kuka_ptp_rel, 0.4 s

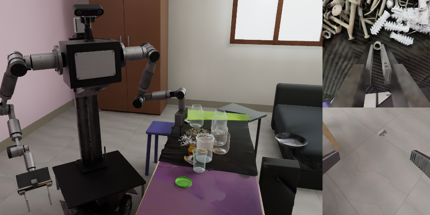R joints 72 -70 -96 -75 24 5 -3, 393 -394 -48, 77 2 -64, 1 -100 -1, 92. L joints -73 -101 41 -120 -6 100 9, 170 563 13, 1 0 -100, 63 -77 0, 10. Torso joints 511. Base. Camera 1652 -445 860, -82 47 -34, 50 87 0

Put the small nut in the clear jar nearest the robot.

L: PTP_REL {A1 -0.07, A2 0.08, A3 0.00, A4 -1.23, A5 0.13, A6 1.77, A7 -0.02}
L: GRIP(0.0)
